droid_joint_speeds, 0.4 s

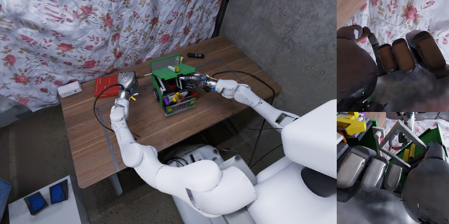R joints -53 -29 -19 -114 38 -23 1, 576 2 254, 9 100 1, -83 6 55, 63, tips -72 -125 233, -71 -203 233, -25 -142 141, -5 -144 132, 11 -151 128. L joints 13 34 41 -43 58 -28 38, 764 202 175, 61 -33 -72, 76 -2 65, 13, tips -66 152 213, -68 177 217, -35 149 126, -22 154 116, -3 163 109. Camera 30 341 963, 46 -23 -86, -45 -89 0

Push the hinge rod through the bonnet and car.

[0.00, 0.00, 0.00, 0.00, 0.00, 0.00, 0.00, 0.78, 0.000, 0.000, 0.000, 0.000, 0.000, 0.000, 0.000, 0.000, 0.000, 0.000, 0.000, 0.000, 0.000, 0.000, 0.000, 0.10, -0.01, -0.04, -0.24, -0.03, 0.15, -0.13, 1.00, 0.000, 0.000, 0.000, 0.000, 0.000, 0.000, 0.000, 0.000, 0.000, 0.000, 0.000, 0.000, 0.000, 0.000, 0.000]
